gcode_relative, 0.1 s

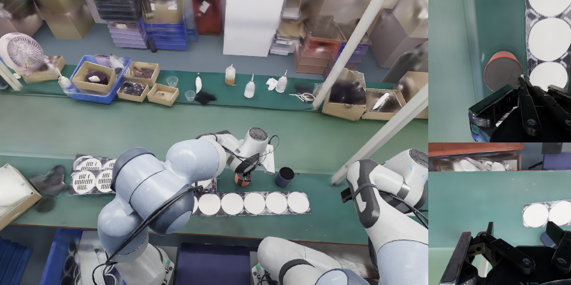R 240 -541 260, -1 0 -100, 0 100 0, 88. L 389 -131 128, 0 -1 -100, -100 2 0, 5. Camera -90 22 1123, 55 0 -83, 5 -100 3

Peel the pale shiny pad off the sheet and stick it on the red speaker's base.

T2 G91 G1 X0.0 Y0.0 Z0.0 A0.0 B-0.1 C0.0 S0.2
